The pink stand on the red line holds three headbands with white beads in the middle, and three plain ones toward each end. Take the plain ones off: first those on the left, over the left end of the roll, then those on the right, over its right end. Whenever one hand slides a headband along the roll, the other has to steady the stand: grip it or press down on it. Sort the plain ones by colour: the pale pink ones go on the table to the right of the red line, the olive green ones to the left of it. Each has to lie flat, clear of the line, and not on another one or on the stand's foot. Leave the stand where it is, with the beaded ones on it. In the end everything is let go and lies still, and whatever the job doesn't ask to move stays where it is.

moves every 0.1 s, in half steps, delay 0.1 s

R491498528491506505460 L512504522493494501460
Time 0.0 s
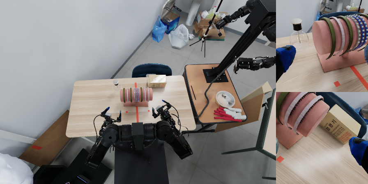C562 R538771370462530588576457548093e572743275 L452767358531508595595497469093e430742261

R485498558481514509460 L523508545486488502460
R478486564487512509460 L529496549489490500460
R474480566487512512468 L528492553489486500463
R476486569481516515480 L529496558484480501475
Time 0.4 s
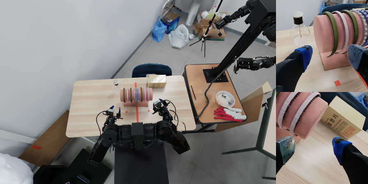C562 R536772378468540586582466546043e571750283 L455770365524519595597497476041e431747265

R478482567480520516492 L535494561484480501490
R482484563480522516500 L536488559486482500500
R489486541488512511500 L524486540493488498500
R492488532490510510500 L521484535494490497500
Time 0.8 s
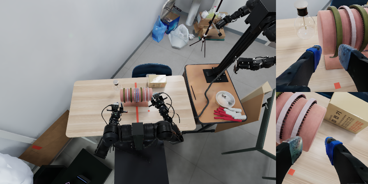C562 R532771389474550583590481540029e566758298 L460771375510533594599498490024e436758275

R496498528484514509500 L517496533489486500500
R492494529485514511500 L521494535490488498500
R495494521491508508500 L516492523496494498500
R498496515493506507500 L512498519496494498500
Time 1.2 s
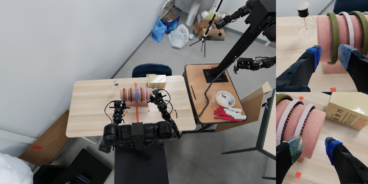C562 R530770393477557579593490534029e562760306 L463770380503538592600499497024e441763284

R501500513491508505500 L509502516494492500500
R500500511491508505500 L514502517493492498500
R498500510491508505500 L511500517493494498500
R500500511491508505500 L512500516494494500500
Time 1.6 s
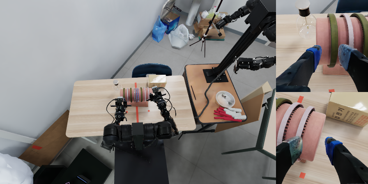C562 R530770395478560577595495531029e560761310 L465770383498542591600500502024e444765289

R498500513491506505500 L509500516494494500500e536512521
R498500510494506505500 L512500513494496497500e536510515
R500500506497504503500 L507500507497496497500
hold
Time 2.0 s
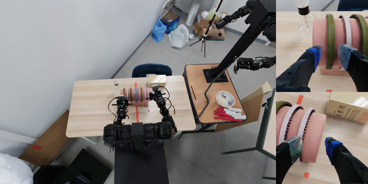C562 R529770396479563575596499528029e558761313 L466770386495545589600500505024e449767293

hold
R504502502
R504502502
hold
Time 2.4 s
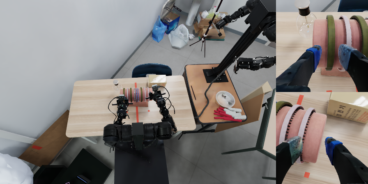C562 R529770397479563575596499528029e558761314 L466770386495545589600500506024e449767293

hold
hold
R498512510499502501477 L503514497487500498500
R497524520499502501477 L506528495473500498500
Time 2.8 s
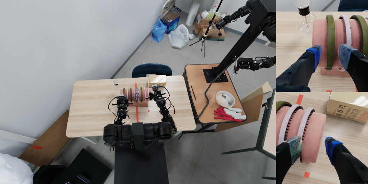C562 R530771397480564574596499527024e558761314 L466771386495547588600500506024e450767293

R495532521500502500488 L504530499473500498500
R495530515 L503524503482502498500
R494524508 L503520503487502498500
R496520501 L501518504492500500500
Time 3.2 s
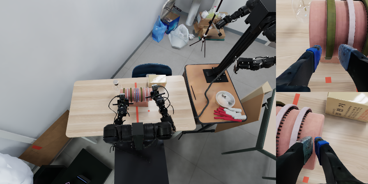C562 R529776400481564574597500525002e556761315 L467777385495561579600500506024e450767297

R496518498 L501514507
R496518496 L501514507
R497520494 L501512507499502499500
R497520494 L501512507496502498500
